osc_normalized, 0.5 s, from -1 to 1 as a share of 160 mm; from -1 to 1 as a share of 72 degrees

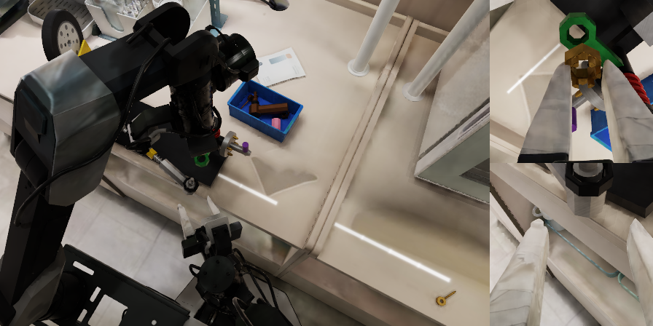R 268 186 33, 61 76 -22, 73 -65 -23, 47. L 348 200 157, -2 2 -100, 71 70 0, 22. Camera 145 13 695, 35 17 -92, 44 -90 0

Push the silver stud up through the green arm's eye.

[0.039, 0.027, -0.002, 0.004, -0.001, -0.004, 0.03, 0.000, -0.001, 0.000, 0.001, 0.001, 0.004, 1.00]
